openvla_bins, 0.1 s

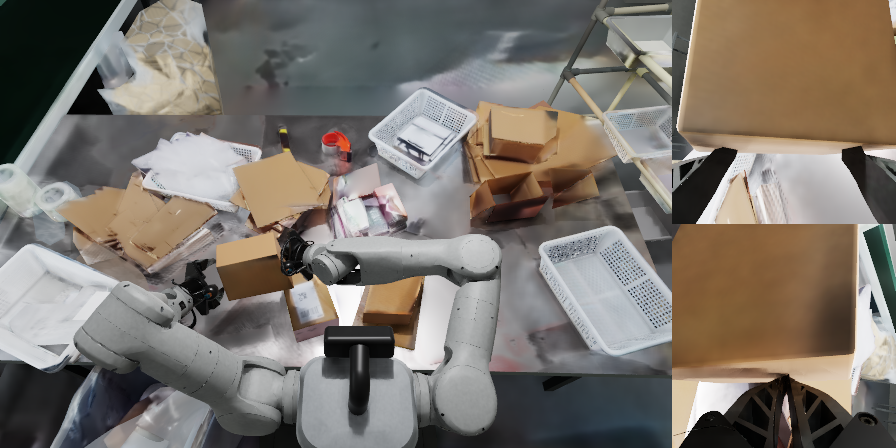R -157 85 1144, -61 -2 79, -32 -90 -28, 4. L -332 144 1128, 33 -27 91, 19 96 21, 82. Camera 1281, -1 -56 -83

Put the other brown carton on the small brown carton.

133 127 128 126 129 128 13 133 127 128 125 129 129 255
